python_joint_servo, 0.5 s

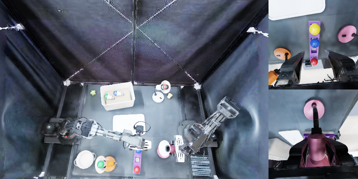R joints 45 -32 45 -19 62 -127, -127 -249 169, 2 38 -92, -100 2 -1, 34. L joints -12 35 -37 0 90 -102, -119 -46 152, 0 -2 -100, -3 -100 2, 60. Camera -219 6 1230, 44 -1 -90, 2 -100 3
right.servo_j([0.782, -0.550, 0.777, -0.333, 1.080, -2.218])
right.gripper.move(0.034)
left.servo_j([-0.213, 0.619, -0.639, 0.001, 1.568, -1.775])
left.gripper.move(0.060)

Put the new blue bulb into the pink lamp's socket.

right.gripper.move(0.000)
left.servo_j([-0.231, 0.671, -0.722, -0.014, 1.611, -1.754])
